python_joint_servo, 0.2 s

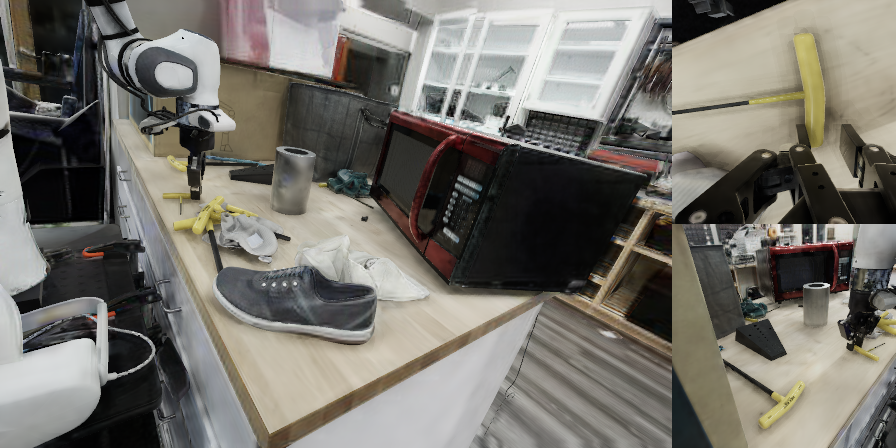R joints 12 -7 11 -161 9 156 35, 356 145 17, 2 6 -100, 37 93 6, 29. Camera 129 -654 313, 61 70 -38, 79 -59 19
arm.servo_j([0.203, -0.114, 0.184, -2.813, 0.155, 2.725, 0.607])
arm.gripper.move(0.029)

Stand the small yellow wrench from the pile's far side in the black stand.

arm.servo_j([0.201, -0.148, 0.182, -2.811, 0.153, 2.689, 0.605])
arm.gripper.move(0.028)
